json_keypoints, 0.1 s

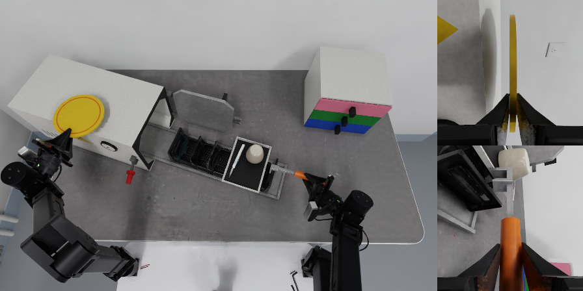R 272 -290 136, 81 48 -33, 39 -3 92, 22. L 373 468 263, 94 -33 -1, 2 2 100, 6. Camera -3 3 982, 42 0 -91, 0 -100 0
{"right": {"points": [174.1, -347.7, 175.2, 263.5, -289.7, 116.2, 279.8, -290.8, 154.8]}, "left": {"points": [260.0, 507.0, 264.3, 373.6, 467.8, 275.8, 373.1, 467.4, 249.8]}}

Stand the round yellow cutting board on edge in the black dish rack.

{"right": {"points": [174.2, -347.9, 175.2, 267.8, -290.0, 126.4, 275.6, -290.5, 144.8]}, "left": {"points": [256.6, 494.9, 266.8, 370.1, 455.8, 275.3, 369.8, 455.6, 255.3]}}
